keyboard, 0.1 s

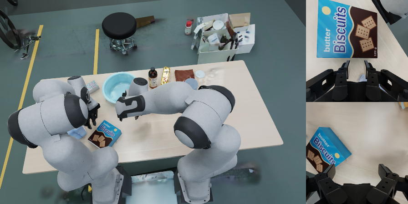R -170 1036 461, -29 94 -18, 91 33 24, 85. L -403 1077 442, 8 89 -44, -52 -34 -78, 28. Camera 1176, -2 87 49, 100 2 0

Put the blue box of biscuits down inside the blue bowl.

R> a10 s11 i1 q3 j2 x1
